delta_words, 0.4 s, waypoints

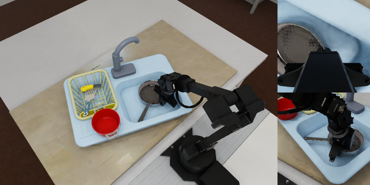R 91 696 425, -8 99 8, 71 11 -69, 6. Camera 736, 0 83 56, 100 0 0

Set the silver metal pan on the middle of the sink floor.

R open 18
